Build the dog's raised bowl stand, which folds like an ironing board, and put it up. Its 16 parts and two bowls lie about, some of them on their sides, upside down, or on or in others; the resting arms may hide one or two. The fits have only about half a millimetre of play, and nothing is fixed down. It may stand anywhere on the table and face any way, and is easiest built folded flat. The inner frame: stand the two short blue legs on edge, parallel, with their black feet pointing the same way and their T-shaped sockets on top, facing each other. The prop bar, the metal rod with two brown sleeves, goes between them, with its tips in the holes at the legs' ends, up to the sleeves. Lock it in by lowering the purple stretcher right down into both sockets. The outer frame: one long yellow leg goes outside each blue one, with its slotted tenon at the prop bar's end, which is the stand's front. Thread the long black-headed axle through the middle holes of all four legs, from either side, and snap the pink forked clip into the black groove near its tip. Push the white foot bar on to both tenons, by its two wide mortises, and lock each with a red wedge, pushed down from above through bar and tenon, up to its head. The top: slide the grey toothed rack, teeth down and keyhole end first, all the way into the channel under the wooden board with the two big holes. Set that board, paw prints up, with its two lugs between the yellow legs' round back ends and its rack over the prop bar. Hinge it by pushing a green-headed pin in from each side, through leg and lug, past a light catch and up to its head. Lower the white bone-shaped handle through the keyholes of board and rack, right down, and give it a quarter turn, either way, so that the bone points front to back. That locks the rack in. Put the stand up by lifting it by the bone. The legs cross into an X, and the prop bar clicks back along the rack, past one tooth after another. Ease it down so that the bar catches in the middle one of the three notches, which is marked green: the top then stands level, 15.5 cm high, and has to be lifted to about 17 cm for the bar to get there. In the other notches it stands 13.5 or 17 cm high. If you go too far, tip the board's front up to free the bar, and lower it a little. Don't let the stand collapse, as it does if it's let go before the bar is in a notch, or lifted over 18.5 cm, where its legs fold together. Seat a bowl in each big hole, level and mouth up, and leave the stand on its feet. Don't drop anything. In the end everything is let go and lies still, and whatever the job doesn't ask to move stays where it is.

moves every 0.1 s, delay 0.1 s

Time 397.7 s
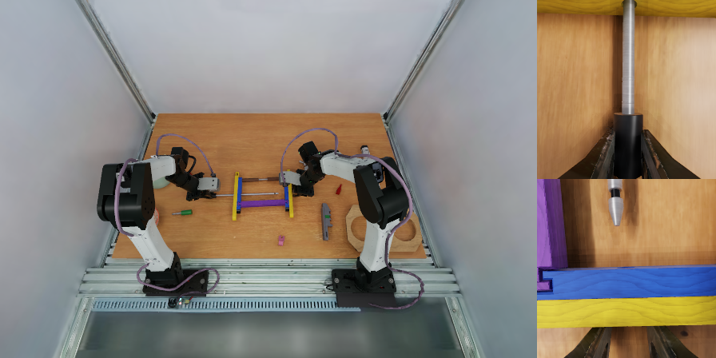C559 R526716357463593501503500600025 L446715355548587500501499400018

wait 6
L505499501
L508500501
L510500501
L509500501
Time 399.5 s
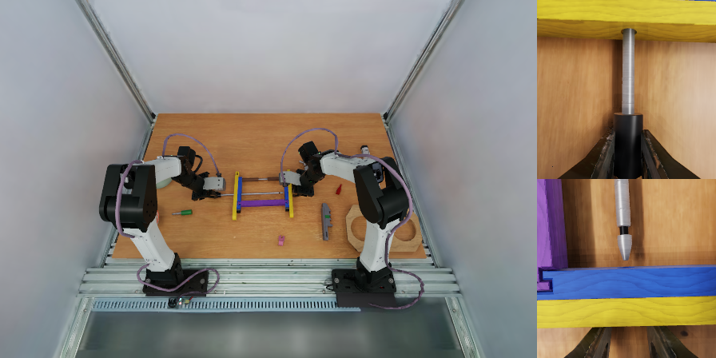C559 R526716357463593501503500600025 L451715355548588501503500400018

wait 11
L501501500
L502501501
L503501501
L503501500
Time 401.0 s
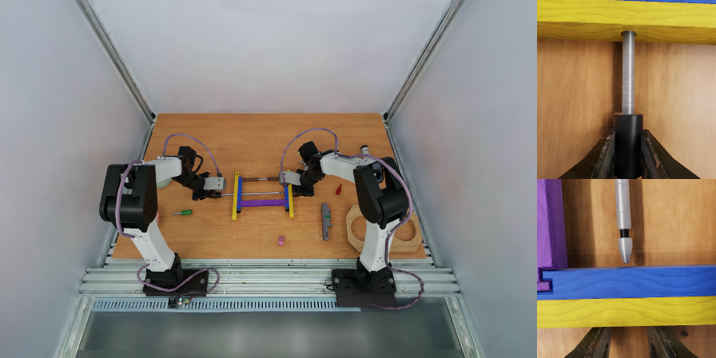C559 R526716357463593501503500600025 L451715355548588501502500400018

L503501500
L502501500
L502501500
L502501500
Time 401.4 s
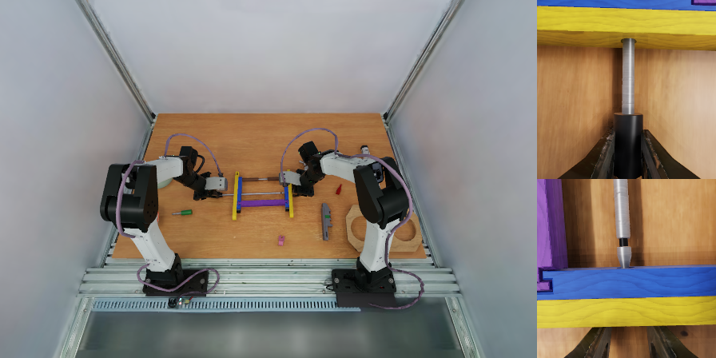C559 R526716357463593501503500600025 L452715355548588501502500400018

L503501500
L503501500
L504501500
L504501500
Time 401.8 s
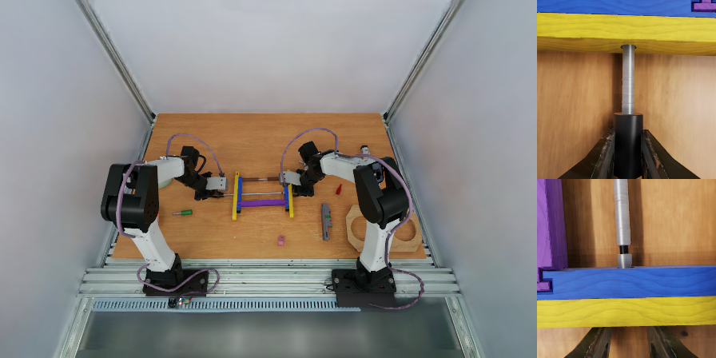C559 R526716357463593501503500600025 L454715355548588501502500400018

L505501500
L505501500
L506501500
L506501500
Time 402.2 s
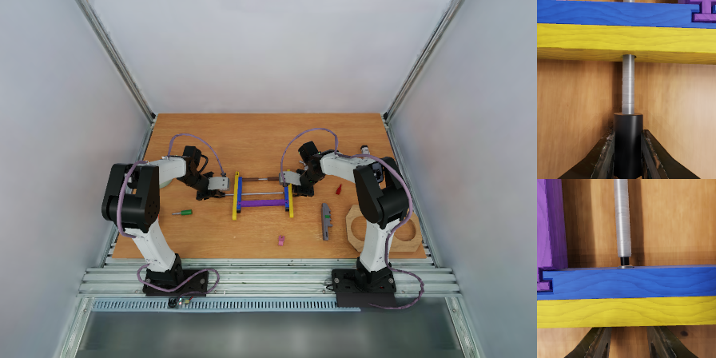C559 R526716357463593501503500600025 L455715355548588501502500400018

L506501500
L505501500
L503502500
L502501500
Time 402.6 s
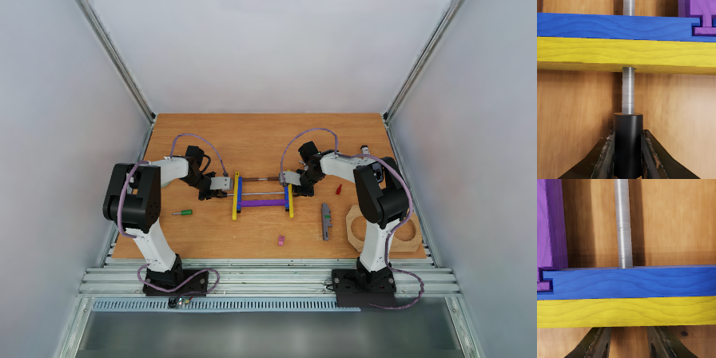C559 R526716357463593501503500600025 L457715355548588501502500400018

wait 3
L503501500
L506501500
L509501501
L510501501
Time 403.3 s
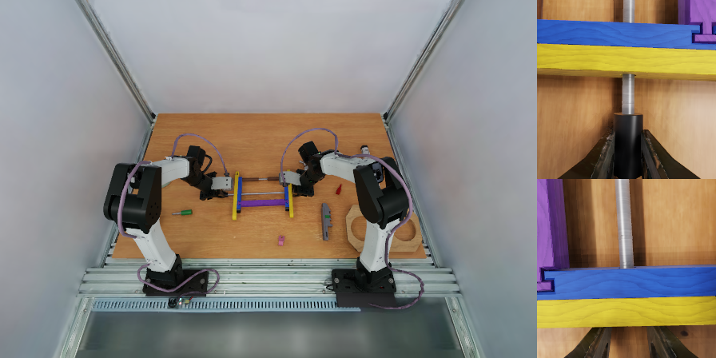C559 R526716357463593501503500600025 L459715355548588501503500400018

L510502500
L510502500
L509502500
L508502500
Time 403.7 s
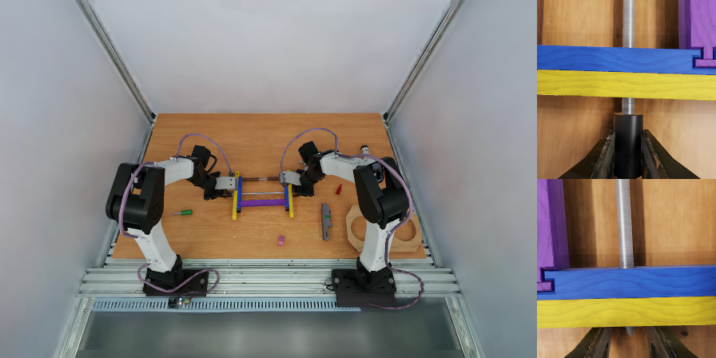C559 R526716357463593501503500600025 L462715356547588502502501400018

L505502499
L505502499
L505502499
L505502499
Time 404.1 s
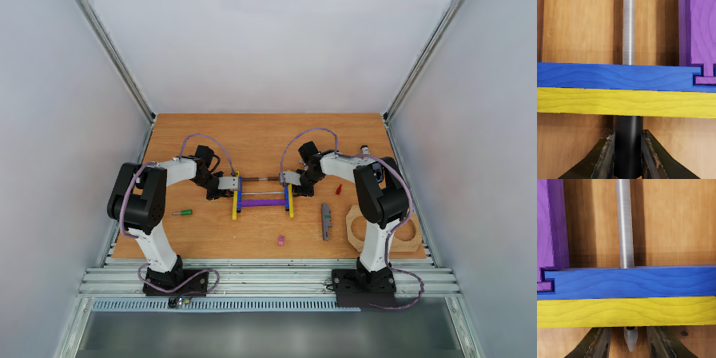C559 R526716357463593501503500600025 L464715356547588502502502400018

L507502499
L507502499
L507502499
L506502500
L506502500
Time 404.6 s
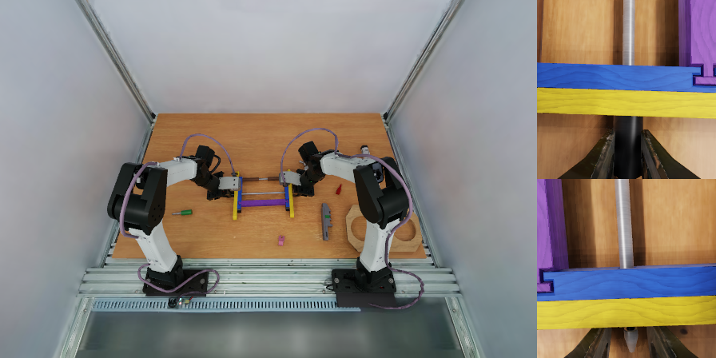C559 R526716357464593501503500600025 L464715356547588502503501400018

L506502500
L506502500
L506502500
L505502500
L505502500
L506502500
L506502500499500499514
L505502500498500499509
L506502500498500499508
L502502499
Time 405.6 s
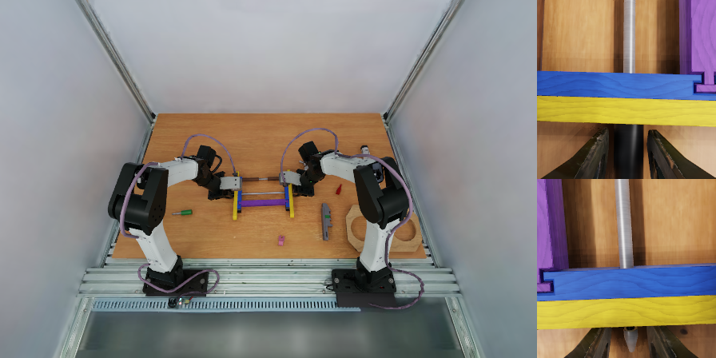C559 R526716357464593501503500600025 L466715356547588502502501400026

hold
hold
hold
R504490500 L500494501
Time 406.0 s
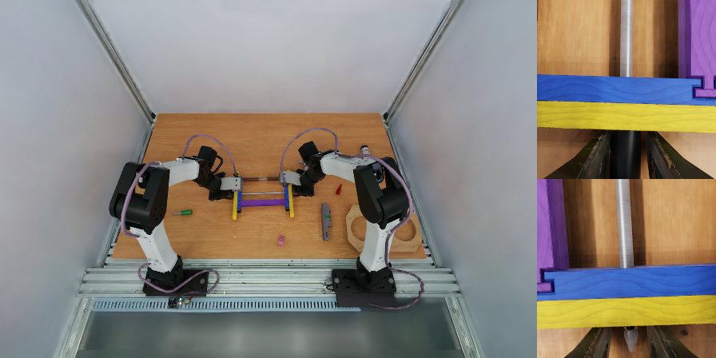C559 R526716357463593501503500600025 L466716355547588501503500400026

R508481501500501500500 L501489501
R510470498500501500507 L501485501
R511462495501501499507 L501483499
R508467487501507499512 L501481498
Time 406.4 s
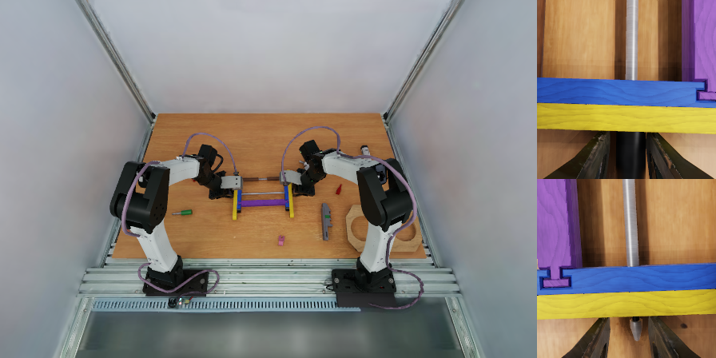C559 R526712356462592501503500600029 L466715356547588501503499400026

R504478479501514499508 L501478499
R502491472500521499513 L501471499
R500503468499526499508 L501463501503501499500
R498507475501529499505 L501452501504501498500
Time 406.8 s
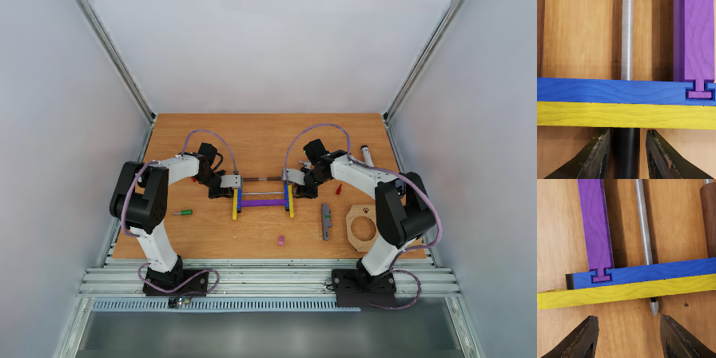C559 R525702349459591507513498599044 L466713355546589499503497400026

R498506483503531499500 L501444500504501498500
R500504496504526498500 L501455497
R501504500504525498500 L500454494
R502505500505525498500 L499454492
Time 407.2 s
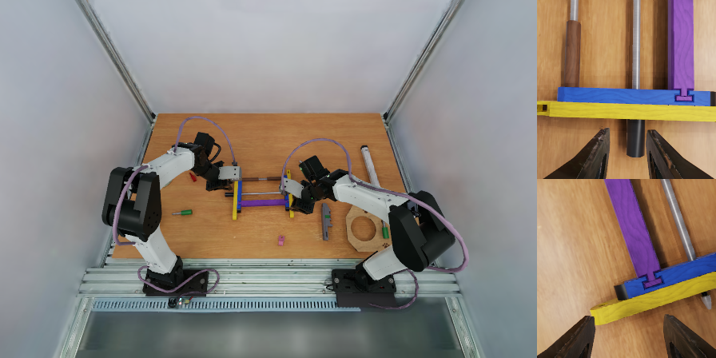C559 R522702339459590516534499594046 L466699357547588502503501400026

R504508495504524497500 L499452493
R502506490505527498500 L500461494
R501503492506530499500 L499474492
R501504489506533499500 L499486490
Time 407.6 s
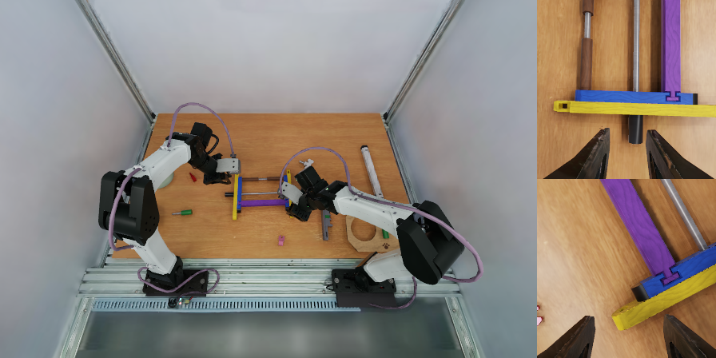C559 R520703333461589523548498588046 L467690358547588502503501400026

R501503489506535500500 L499490492
R502503490507537500500 L500489495
R503503491507538500500 L500489496
R504503491508539500500 L501490497
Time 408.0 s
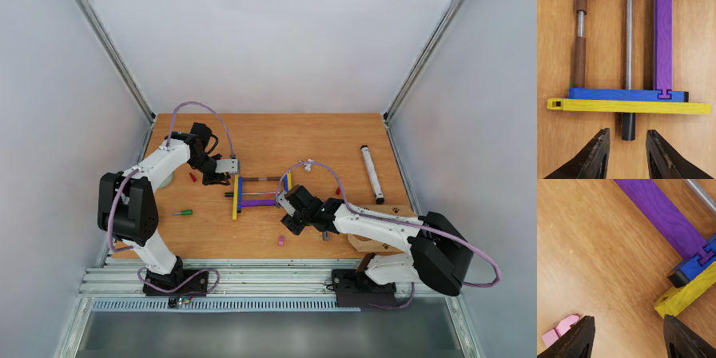C559 R516703324466588532566498575046 L466690356547588500503499400026

R505503492508540500500 L501492498
R508504491508540500500 L501496499
R510505491508541499500
R511506491508540498500 L500502500
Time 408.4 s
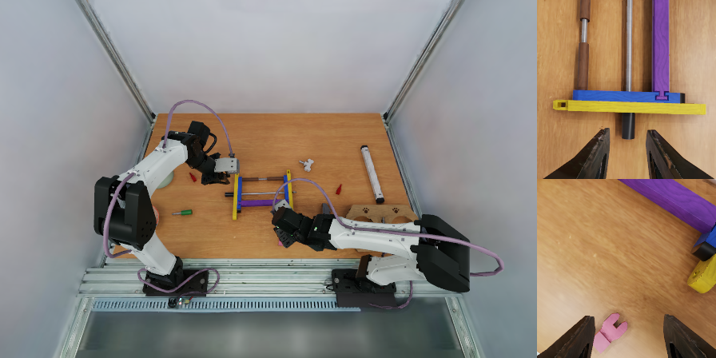C559 R512703316472586542583500555046 L466687356548588502503501400026

R509504492509540498500 L500502500
R506498493511539499500 L500502500
R505496493512539499500 L499503500
R508496501512531498500 L499503500
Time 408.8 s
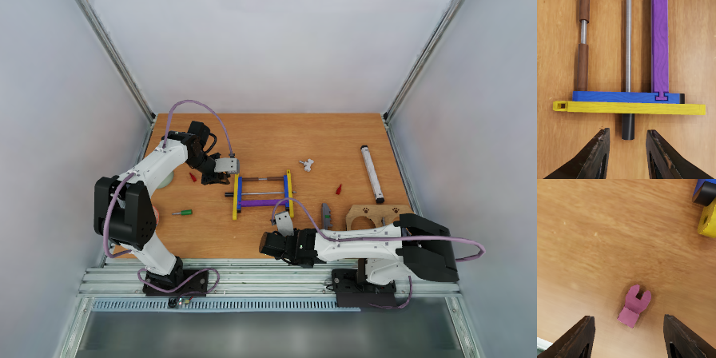C559 R510705307485587548596501529046 L467686356548588502502501400026

R511496502512528497500 L499502500
R513496503513526497500 L499502500
R509495501513523496500 L499502500
R508495504513517496500 L500502500
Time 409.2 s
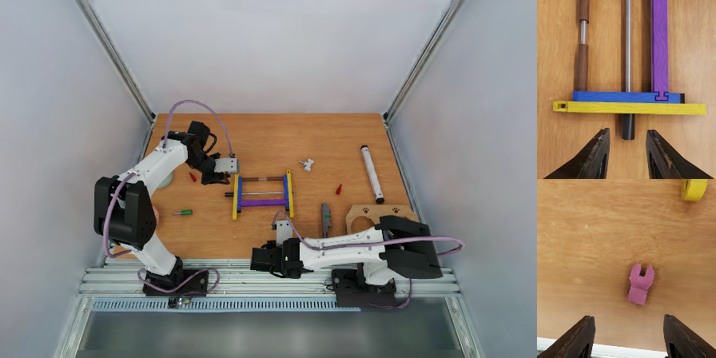C559 R510705303495586551600502506046 L467686356548588502502501400026

R510495507513515495500 L500502500
R510494509513514495500 L500502500
R507494507512513495500 L500502500
R506495506512512495500 L500502500
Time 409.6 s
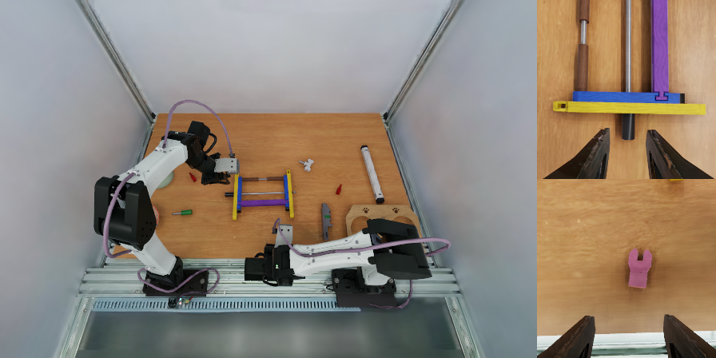C559 R509705300501585552600503493046 L467686356548588502502501400026

R507495506512511495500 L500502500
R507495506513510494500 L500502500
R507495509512507494500 L499502500
R508495512512505494500 L499502500
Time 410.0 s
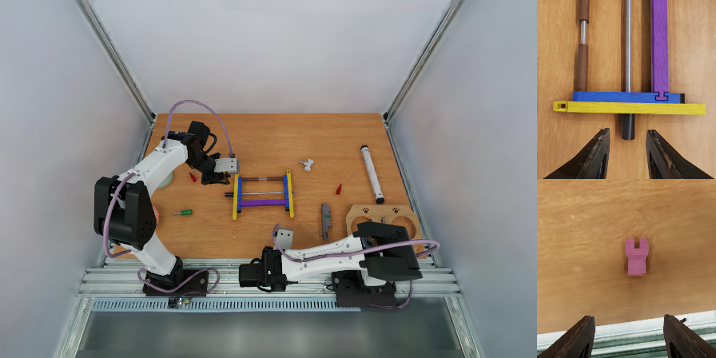C559 R508705297506585552598503482046 L467687356548588502502501400026

R508494514512503494500
R508494515512502493500
R506494515512501493500
R506494515512500493500
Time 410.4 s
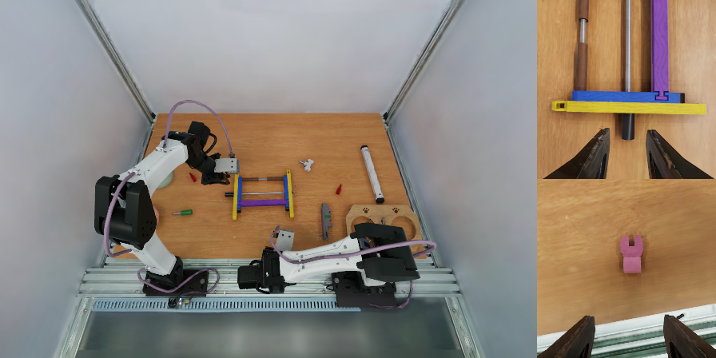C559 R509705297508585552598503480046 L466687356548588502502501400026

R505495514511499494500
R504494512509499496500
R501494509507499498500
R500495506505499500500
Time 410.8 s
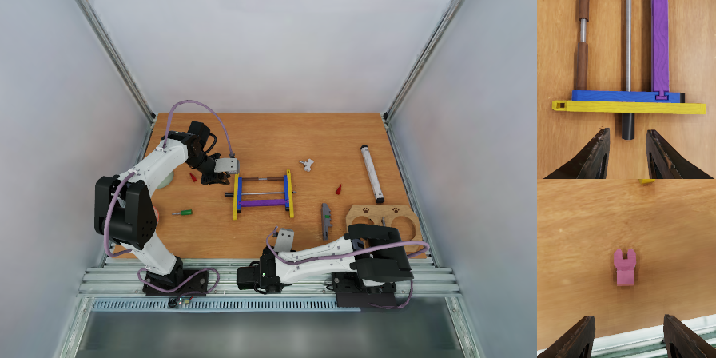C559 R511705299513580558598499479046 L466687356548588502502501400026

R499497504503499500500
hold
hold
hold
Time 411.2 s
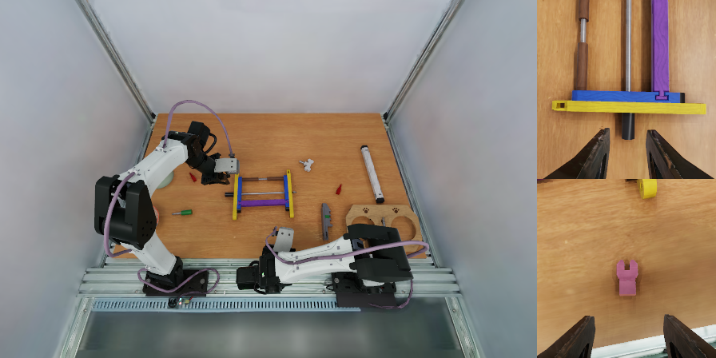C559 R510704300513578561598500480046 L466687356548588502502501400026

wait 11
R501511506
R502519512
R503522514
R505523516
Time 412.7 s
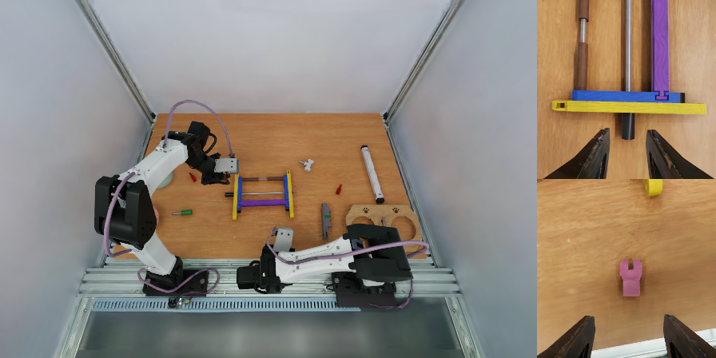C559 R510706302512579561598500481046 L466687356548588502502501400026

R503521514499500500500
R503520513
R503517511
R502515510
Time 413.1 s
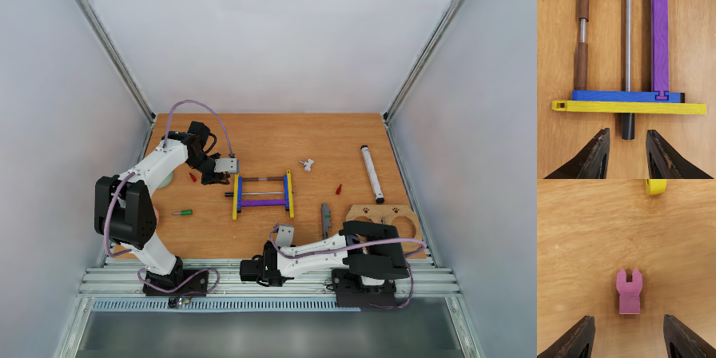C559 R511711305511579560598501481046 L466687356548588502502501400026

R503514509
R504514509
R505515509
R506515509
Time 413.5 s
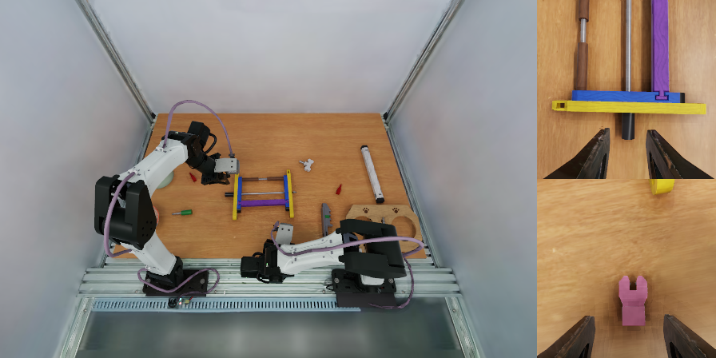C559 R511713307511579560598501482046 L466687356548588502502501400026

R505512508
R505509506
R504507504
R505507504
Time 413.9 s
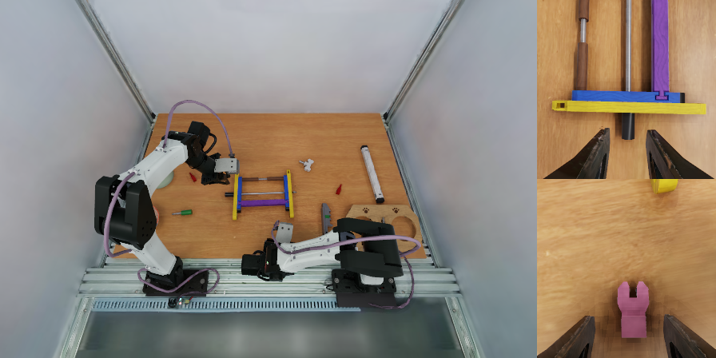C559 R511714308510579560598501482046 L466687356548588502502501400026

R506507503
R506507503
R506506503
R504503502
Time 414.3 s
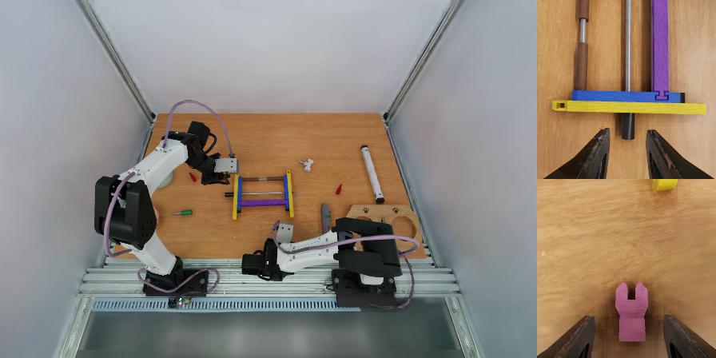C559 R512715308511579560598500481046 L466687356548588502502501400026

R502501501
hold
hold
R500499500500499500460
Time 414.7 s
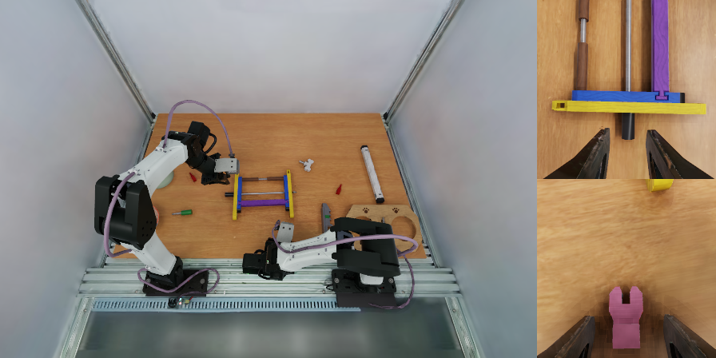C559 R512716309512579560598499481046 L466687356548588502502501400026

R500499500500499500460
R500499500500500500471
R500499500500500500486
R500499500500500500486
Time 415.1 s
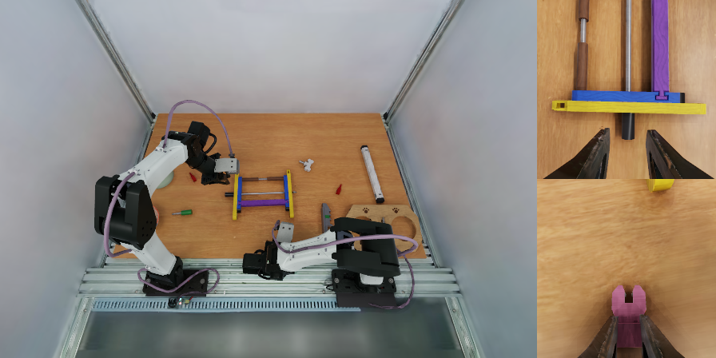C559 R512716309512579560598499481016 L466687356548588502502501400026

R500499500500500500486
R500488500 L513503501493496499500
R500477500 L526505503487491498500
R501468507498502504490 L538506505481487496500
R501461515496505507490 L546504506479485495500
R499465520493509512490 L547501506478483494500
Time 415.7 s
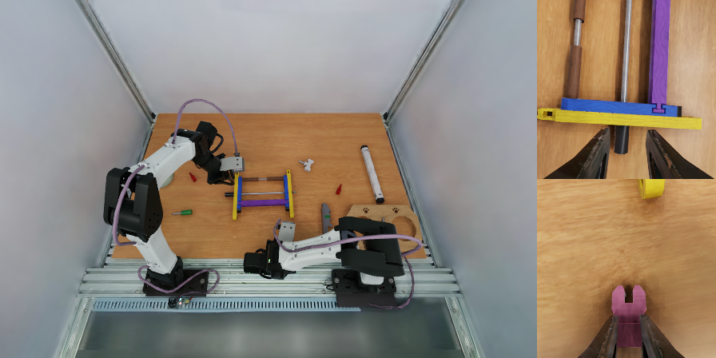C559 R514713309513580559598499480016 L472690357548587494508489401026

R498473520489511515490 L546499506477482494500
R498482517486512516490 L546499505476482494500
R497485515485512518490 L547499503476482494500
R496486515484512519490 L548500502475482494500
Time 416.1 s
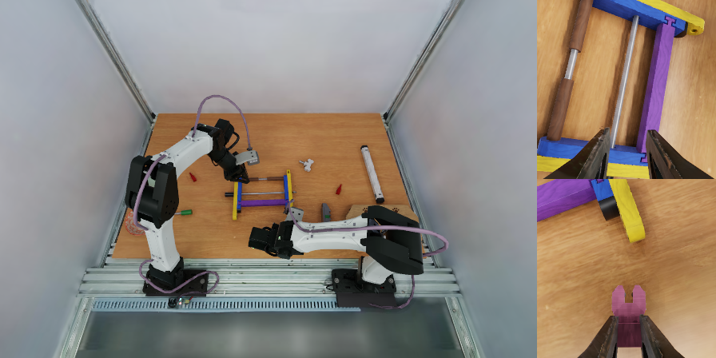C559 R517707317511586550594508466015 L484693360553583484522468408026

R494486514484512520490 L548499502475482494500
R492486515485512522490 L549498503475482494500
R490486516485512523490 L548498503475482494500
R488484517486512524490 L549498503475482494500
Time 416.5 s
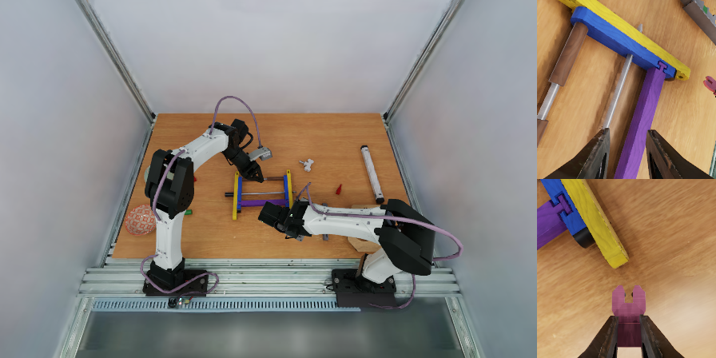C559 R521706322506593535585514449015 L497696361559577475534448421026

R487483518486512524490 L549498503475483493500
R485482519487512524490 L537496502482487494500
R483480520487512525490 L524493501488492496500
R483479521488512526490 L514490502495495497500
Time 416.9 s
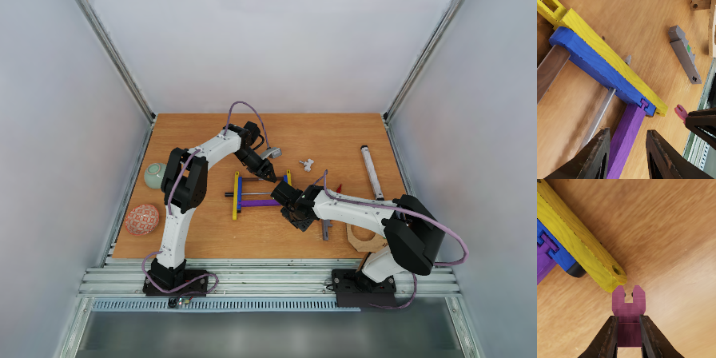C559 R524706328494598519571518432015 L508699361565568467543431442026

R484479522488513526490 L511488503499497497500
R484479522488513526490 L509491502499499497500
R484478523488513526490 L508492501500499497500
R484479523487514525490 L508493502501500497500
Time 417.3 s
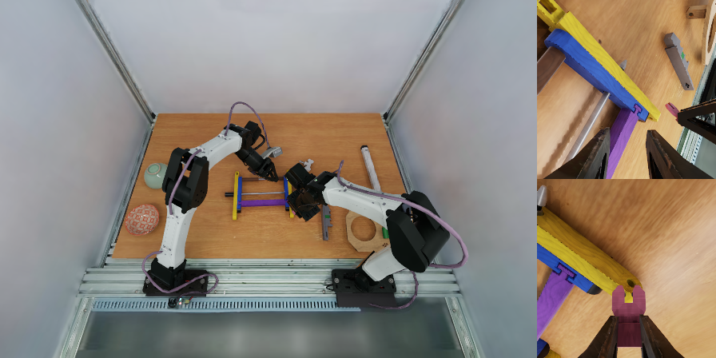C559 R525704333480597510558520421015 L509697361567567468544430444026

R485482524486514525490 L506496500
R486484523485515524490 L504497500
R487484522485515524490 L503498501
R487482522485515524490 L501498502
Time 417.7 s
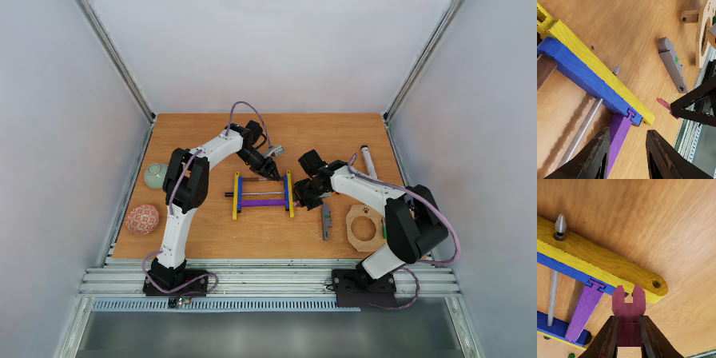C559 R526702340462592502538517409015 L511696361568566468543429445026

R487481523486515524490 L500499502
R488481524486515524490
R489482524485515524490
R490482526485515525490
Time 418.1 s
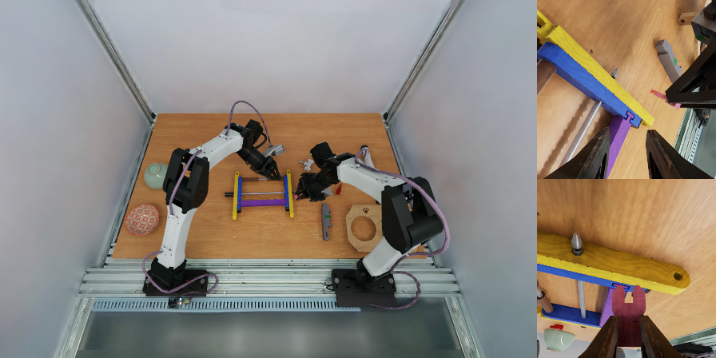C559 R527701345449586497522510403015 L511696362568566468542429444026

R490482527486516525490
R489489524490511520490
R488493521494507516490
R487496518498503512490
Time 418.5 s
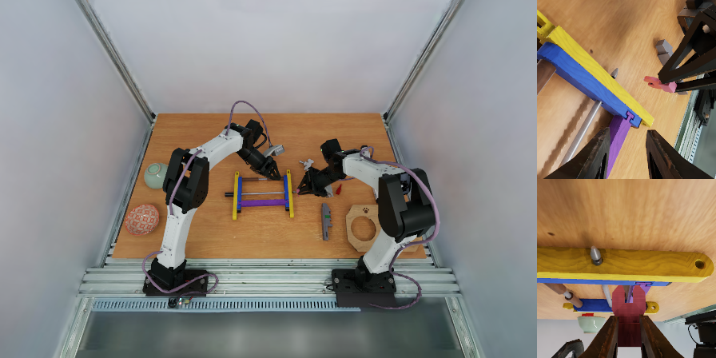C559 R528702351435576495506499400015 L511696362568566468542429444026

R489496517500502510490
R490494517501502509490
R491494516501502508490
R491495516501501507490
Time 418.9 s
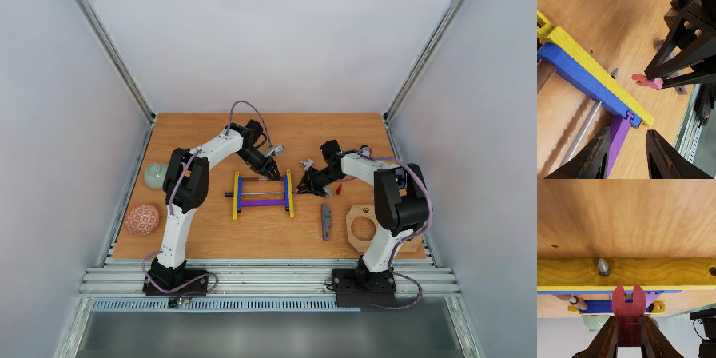C559 R528705353433574495505497400015 L511696362568566468542429444026

R492495516501501507490
R492495516501501507490
R492492514501501507490
R491489512502501507490
